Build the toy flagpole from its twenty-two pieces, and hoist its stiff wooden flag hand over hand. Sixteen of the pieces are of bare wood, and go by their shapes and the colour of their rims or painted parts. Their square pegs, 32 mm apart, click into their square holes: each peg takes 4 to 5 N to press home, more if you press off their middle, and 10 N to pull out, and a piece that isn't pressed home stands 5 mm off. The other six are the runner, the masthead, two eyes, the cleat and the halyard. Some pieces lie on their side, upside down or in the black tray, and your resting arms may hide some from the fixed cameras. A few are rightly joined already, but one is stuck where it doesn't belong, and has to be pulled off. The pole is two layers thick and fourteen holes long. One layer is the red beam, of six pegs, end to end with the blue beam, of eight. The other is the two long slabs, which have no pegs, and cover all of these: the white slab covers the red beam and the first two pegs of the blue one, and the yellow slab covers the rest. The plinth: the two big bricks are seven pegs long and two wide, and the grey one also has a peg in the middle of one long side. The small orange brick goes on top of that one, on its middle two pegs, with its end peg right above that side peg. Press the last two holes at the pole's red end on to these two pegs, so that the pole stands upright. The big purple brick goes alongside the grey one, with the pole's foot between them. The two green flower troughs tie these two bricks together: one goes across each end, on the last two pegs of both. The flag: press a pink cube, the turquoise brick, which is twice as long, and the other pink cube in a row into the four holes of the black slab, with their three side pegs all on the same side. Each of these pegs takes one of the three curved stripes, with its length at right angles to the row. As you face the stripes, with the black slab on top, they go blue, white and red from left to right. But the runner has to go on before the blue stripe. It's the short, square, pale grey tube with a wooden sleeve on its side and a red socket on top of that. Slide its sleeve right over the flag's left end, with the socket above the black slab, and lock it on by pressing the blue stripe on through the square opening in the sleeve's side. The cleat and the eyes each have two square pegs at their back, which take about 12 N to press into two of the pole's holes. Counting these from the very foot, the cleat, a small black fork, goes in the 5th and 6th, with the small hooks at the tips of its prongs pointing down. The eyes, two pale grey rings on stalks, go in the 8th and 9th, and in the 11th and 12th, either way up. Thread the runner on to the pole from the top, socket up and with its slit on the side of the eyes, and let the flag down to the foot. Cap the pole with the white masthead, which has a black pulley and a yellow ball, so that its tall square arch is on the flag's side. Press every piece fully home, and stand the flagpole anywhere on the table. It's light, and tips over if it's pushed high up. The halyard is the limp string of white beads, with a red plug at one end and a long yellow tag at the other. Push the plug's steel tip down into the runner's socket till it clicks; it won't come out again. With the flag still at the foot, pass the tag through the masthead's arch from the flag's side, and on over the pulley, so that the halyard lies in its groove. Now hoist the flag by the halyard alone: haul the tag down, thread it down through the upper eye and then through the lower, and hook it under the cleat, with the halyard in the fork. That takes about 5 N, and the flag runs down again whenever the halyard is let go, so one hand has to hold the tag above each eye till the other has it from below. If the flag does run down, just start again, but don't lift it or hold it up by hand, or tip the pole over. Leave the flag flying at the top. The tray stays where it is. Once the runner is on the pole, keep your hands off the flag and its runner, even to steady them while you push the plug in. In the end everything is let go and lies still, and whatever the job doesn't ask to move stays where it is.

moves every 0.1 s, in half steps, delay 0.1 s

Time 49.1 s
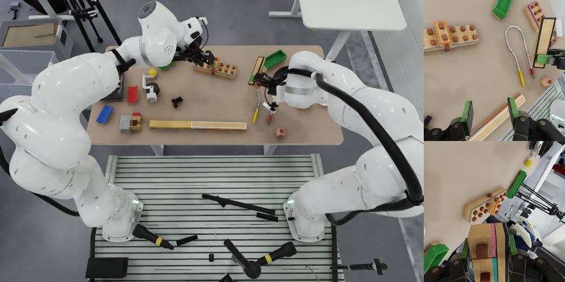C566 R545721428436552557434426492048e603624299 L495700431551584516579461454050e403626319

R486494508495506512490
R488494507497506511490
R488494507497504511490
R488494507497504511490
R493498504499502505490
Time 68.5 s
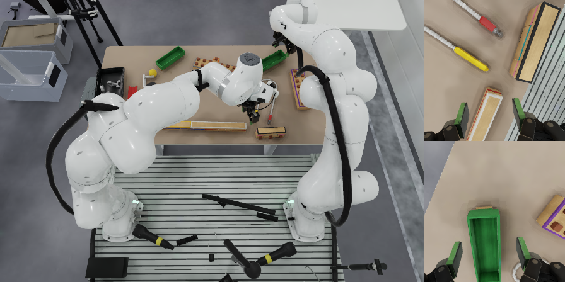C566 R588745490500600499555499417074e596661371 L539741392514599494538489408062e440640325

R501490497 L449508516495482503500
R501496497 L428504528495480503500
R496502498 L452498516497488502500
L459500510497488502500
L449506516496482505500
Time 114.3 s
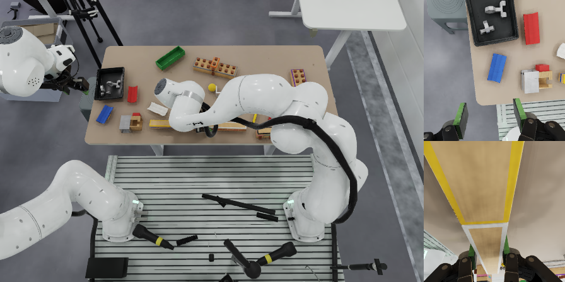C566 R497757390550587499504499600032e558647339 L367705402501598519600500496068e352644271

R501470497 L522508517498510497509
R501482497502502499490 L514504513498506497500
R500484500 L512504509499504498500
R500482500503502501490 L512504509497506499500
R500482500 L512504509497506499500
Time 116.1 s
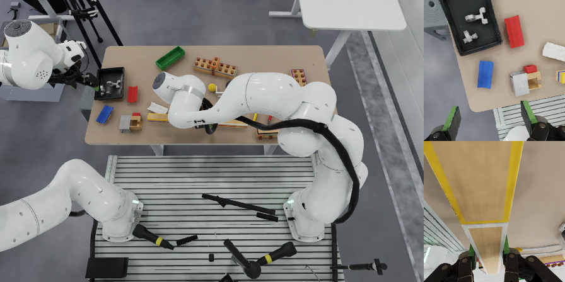C566 R497747390549587501507494600032e561643336 L374704406506598518599497486082e356640276

L500476488e592468475
L504480491502500503500e600468481
L504490495e604470493
L506500499e603474502
L505512504e598476517
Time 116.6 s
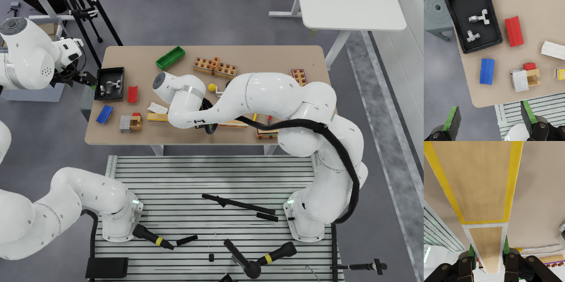C566 R497747390549587501507494600032e561643336 L374699404503598520599500485082e378633272

L502520508497500499500e589478527
L502526511495500499500e576482535
L500526512e563486537
L500524512498500497500e550490531
L500518507e536494523
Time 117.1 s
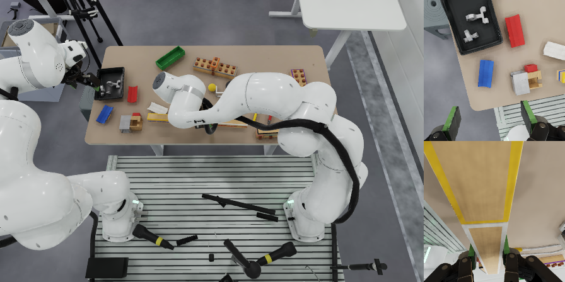C566 R497747390549587501507494600032e561643336 L375705407504598517599498486082e397628278

L498512504e520496514
L501504502e507498505
hold
hold
hold
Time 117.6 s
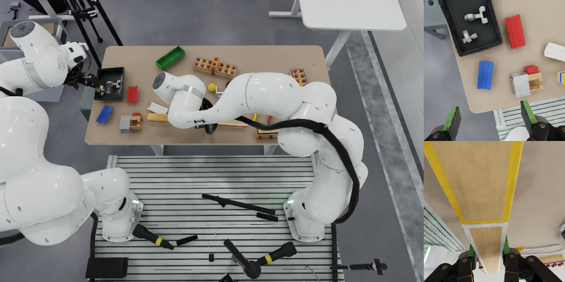C566 R497747390549587501507494600032e562643335 L374707407505598517599497486082e401627282

hold
R499488503511506503490 L526506513498510497500
R500474504519512505490 L551514528496522493500
R503462505523512508490 L564520542495524491500
R506478503514506504490 L532510528498512497500
R504484507513506506490 L532506523498514497500
R502482508518510508490 L547510526499520494500
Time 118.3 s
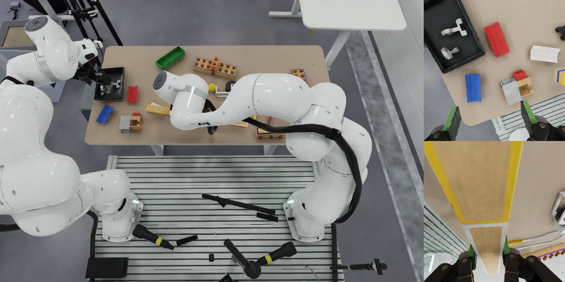C566 R497741390546589509517482597032e565639331 L385711414512598513595492471082e399625289

R504466507523510508490 L564518539498524492500
R504478500514506504490 L534514527498514497500
R502486503513506506490 L532508523498512497500
R502482511517512509490 L546508527499520494500
R505466509522512510490 L564518539497524490500
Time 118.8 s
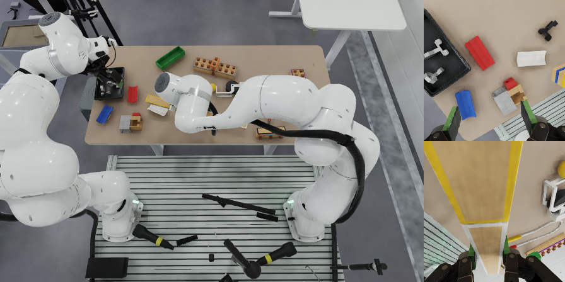C566 R497736392541589518527469591032e569635327 L397714420519598510588488455082e397624297

R503476501513506506490 L537514527499512494500
R504486502513506506490 L533508525501512495500
R502484508517510509490 L546508524500520493500
R503468510520510511490 L563518537499524491500
R504478500513506506490 L535514528500514496500
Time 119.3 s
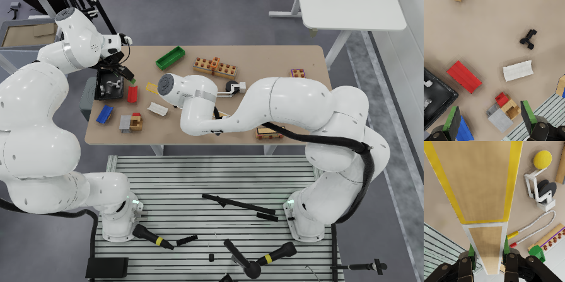C566 R497729393537589527539459583032e574632322 L410717427527596505578482440082e397624307

R503486505513506506490 L533508525501512495500
R501488509517512509490 L546508524500520493500
R502478508521512513490 L566518538499524491500
R505484501511506507490 L538514529499514494500
R504490502511506507490 L533508525500512493500
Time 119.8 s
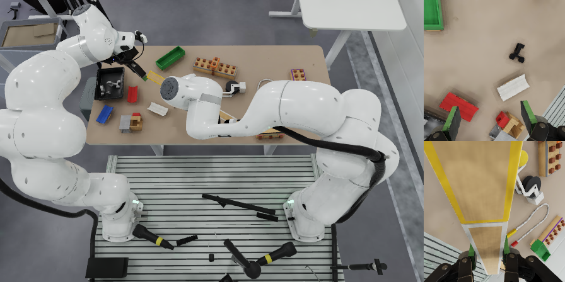C566 R497723393533587536550452572032e578629318 L423721435533594501565478428082e397625319

R501490509516510512490 L542506524502518492500
R501482509520510514490 L563518537501522490500
R505488501511506507490 L539516528501514495500
R504490502511506507490 L533510525503514494500
R500492507516510512490 L545506525504518491500
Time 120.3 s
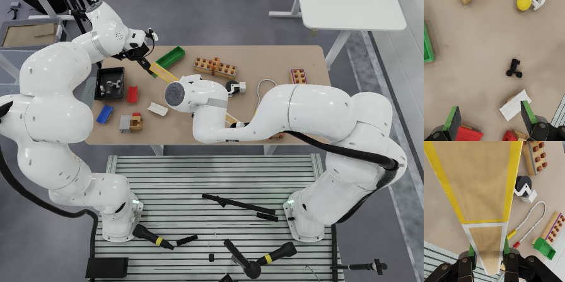C566 R498720394528586543560449562032e582628314 L433724442539592498552476418082e398628329

R501488506521510516490 L563518537503522489500
R504492502512504509490 L538516529501514495500
R504494502512504509490 L535510524501512495500
R501492506514510513490 L545506525504518491500
R502490508518510515490 L565518536505522488500
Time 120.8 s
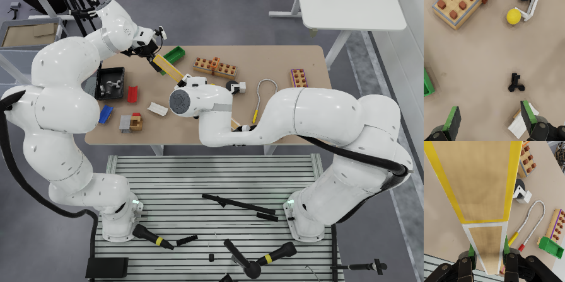C566 R498718395524582552570449550032e585627312 L445727448545589494537476410082e400631338

R504494502510506510490 L538518529500512493500
R502496503510504510490 L536510526503512494500
R501494506515508514490 L546506527506518490500
R501492506519510517490 L565518536505522488500
R504496502510506510490 L537518527501512495500
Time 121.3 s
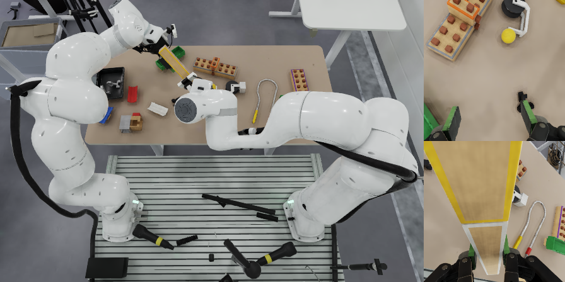C566 R498716397519578560580452537032e588626309 L458730456552585490520477405082e402637348

R502498503510504510490 L535510524503512494500
R502494508514508515490 L545506525506518490500
R503496505517508518490 L563518537506520487500
R503498501510504510490 L537518527503512494500
R502498503511504512490 L535512524505512493500
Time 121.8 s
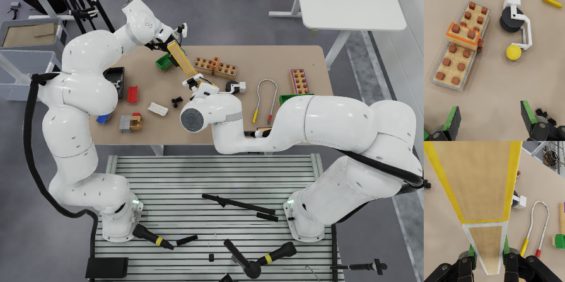C566 R498716397515573567588459526032e590625307 L470735464557581486504481402082e404647360

R501498506515508517490 L543510526507518489500
R503498505517508518490 L554524538506520487500
R503500505517508520490 L547536545508522486500
R501498506517508520490 L538530541508520486500
R503500505516506519490 L531526533506518487500
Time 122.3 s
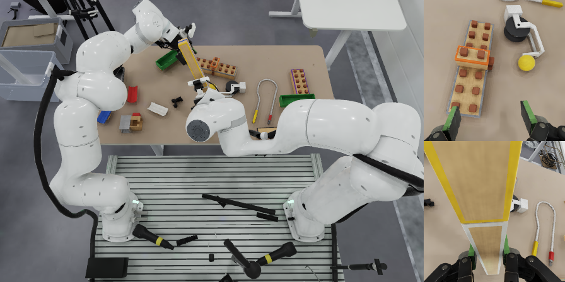C566 R498715399510566575595471513032e592625305 L481740472563575482486489402082e406659370

R501500502513504514490 L518528527506514490500
R501500502510502513490 L507524524505512493500
R502500503508502509490 L503520517506510494500
R504500502507500508490 L504518514504508495500
R501500502504502507490 L503516510502506496500
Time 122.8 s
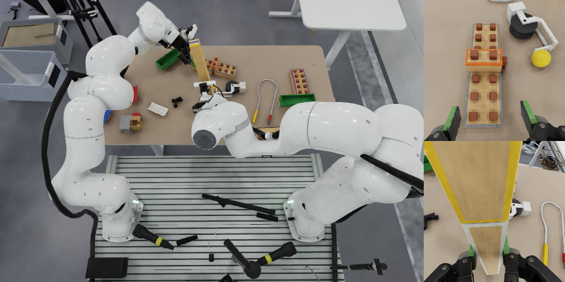C566 R498715400506559580598482506032e593625304 L484746478568570479474497403082e406672378

R501500502504500507490 L502514508501506497500
R501500502505500504490 L502514508502506499500
R502500499505500504490 L502514508503506498500
L503510505
R502500503511504515490 L503506501
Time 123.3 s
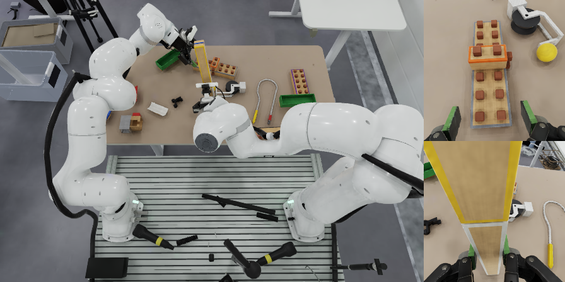C566 R498716400504557582599487504032e593625304 L485749481569569478470500405082e406678380

R504502507519508528490
R504506502515504517490
R503502498 L501504497
R497494499
hold
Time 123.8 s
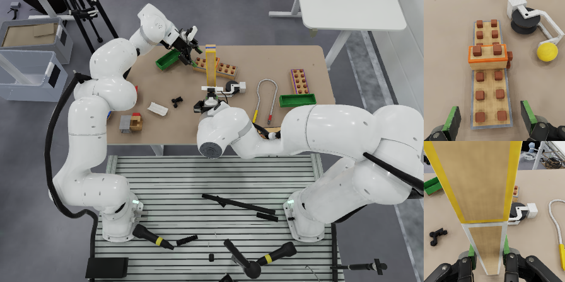C566 R498716401501550586600499499032e593625303 L485749481569569478470500405082e407678381

R503502498
hold
hold
hold
hold
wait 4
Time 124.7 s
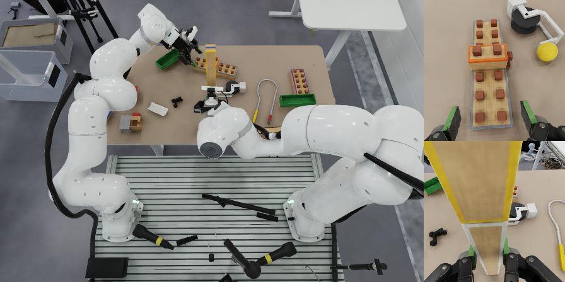C566 R499716401501550586600499500032e593625303 L485749481569569478470500405082e407678381

R500506500
R500512500501498502490
R500514500
R499512503
R498512504
R495512503
R497514502
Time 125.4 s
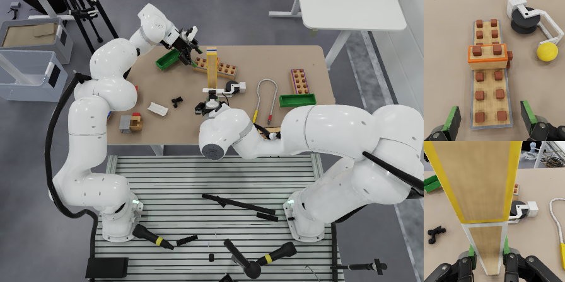C566 R499719400500550586600499500032e593625304 L485749481569569478470500405082e407678381

R497512502
R498514501
R500500500
hold
hold
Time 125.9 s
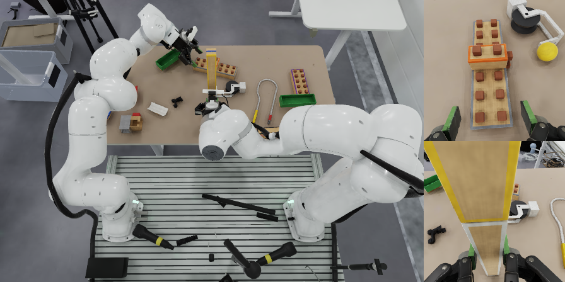C566 R499719400500550587600499500032e592625304 L485749481569569478470500405082e407679381

hold
hold
L516514495
L527526491
L530528492
L521520497
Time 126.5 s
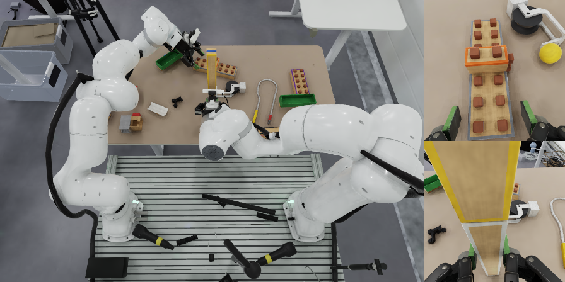C566 R499719400500550587600499500032e592625304 L488753479569569477469500405082e408679381

L514512496
L516514495
L517514497
L509506499
L506504499
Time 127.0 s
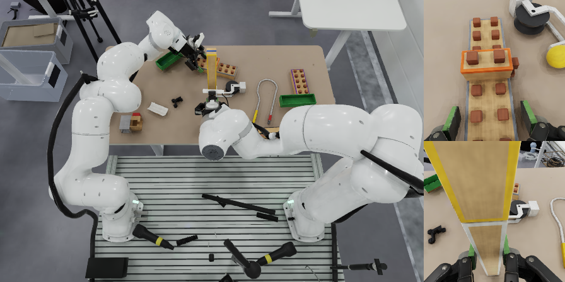C566 R499719400500550587600499500032e592625304 L492757478569569478469500405082e410681381

L508506498
L512510497
L512510497
L507504500502500499460
L501500502502500499460
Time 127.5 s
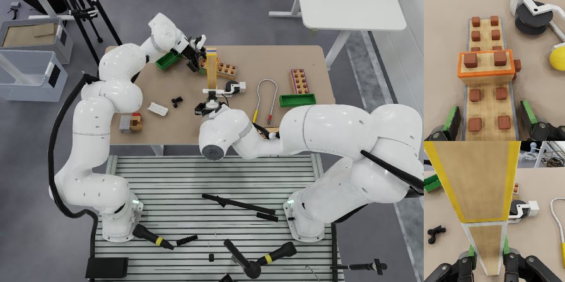C566 R499719400500550587600499500032e592625304 L494759477569569478469500405081e411682381

L500498500500500500460
L500498500500500500460
L500498500500500500460
L500498500500500500460
L500498500500500500460
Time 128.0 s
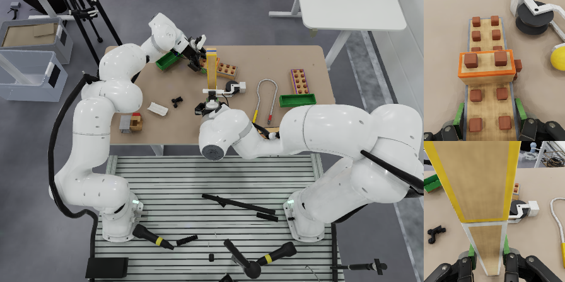C566 R499719400500550587600499500032e592625304 L494759478569569478469500405065e411681381

hold
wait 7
R500500500500500500514 L500470500
R500500500500500500514 L499440498
R500500500500500500514 L498420497
R500500500500500500508 L497456495
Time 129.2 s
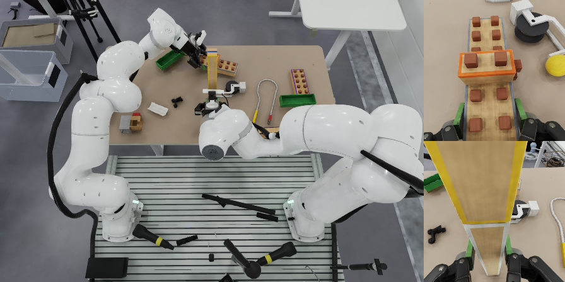C566 R499719400500550587600499501042e592625304 L494750478569569478469500405065e410678380

L500474479500498500490
L499468463500494500490
L498446457502494499490
R500524500 L491462445500492500490
R500546500497500499500 L492496438500490500490
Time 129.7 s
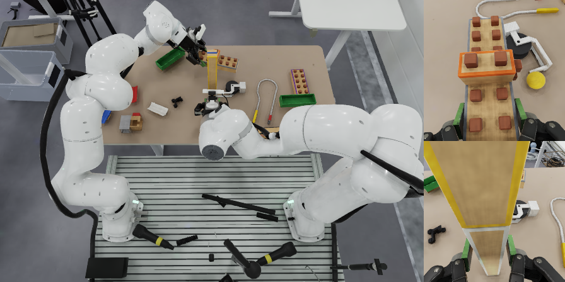C566 R499720400500550587600499500046e592625305 L494738470569570480472500404065e408663373

R498562501 L495506427502488499490
R495532503 L497494455502494499490
R497528502497500502500 L494496457502494499490
R498538501 L492504451499490498490
R500560500494500501500 L492504426500488500490
